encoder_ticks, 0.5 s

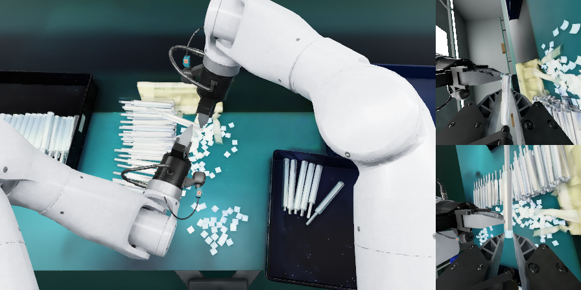R joints 16 -88 -43 -47 73 43 81, 451 32 156, -33 26 -91, 90 -21 -39, 13. L joints 174 60 -119 -125 -55 51 89, 440 68 145, 96 -29 -5, 0 16 -99, 15. Camera 107 -3 750, 43 0 -90, 0 -100 0
2232,1044,1558,1510,2873,2532,2966,13,4030,2734,696,631,1418,2626,3061,15

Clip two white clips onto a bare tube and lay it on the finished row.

2230,1045,1559,1504,2874,2533,2962,28,4027,2739,699,631,1412,2622,3067,0
